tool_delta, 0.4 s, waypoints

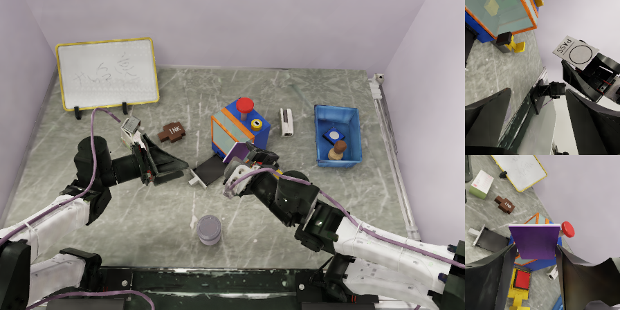R 44 689 415, -65 6 76, 52 -68 51, 55. L -101 743 412, 89 11 44, 23 -94 -23, 79. Camera 938, 3 86 52, 100 -4 0

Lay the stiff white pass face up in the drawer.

R498498500505508544487 L498559528465515515501
